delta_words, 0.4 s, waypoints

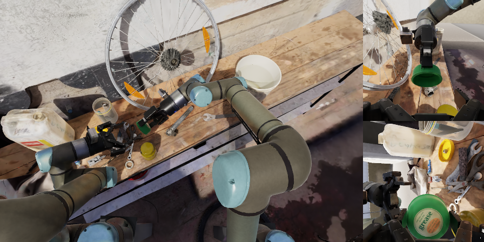R -150 808 376, -78 38 -50, 32 93 20, 70. L -216 792 335, 77 39 50, 55 0 -84, 88. Camera 991, 1 90 44, 100 -1 0

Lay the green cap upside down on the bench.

R down 3 tipaway 0 close 41 L right 52 down 23 away 30 tipaway 0 close 1
